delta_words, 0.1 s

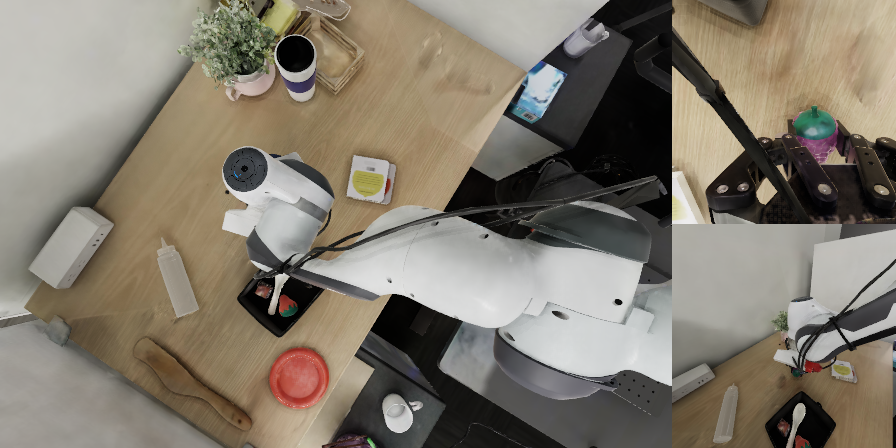R -137 875 133, -1 100 2, -95 -2 30, 42. Camera 902, 0 100 8, 100 0 0

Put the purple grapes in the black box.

R right 4 up 57 near 5 tipaway 0 close 40
